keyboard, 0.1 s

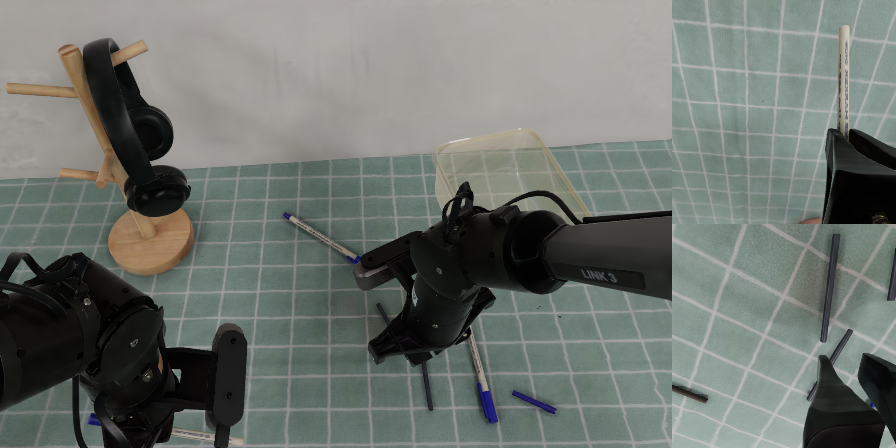R 78 602 267, -6 100 3, 88 3 47, 24. L -190 530 160, -13 99 -1, 2 -1 -100, 8. Camera 641, -3 80 60, 100 4 0

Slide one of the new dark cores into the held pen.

R> a3 w1 e1 L> x8
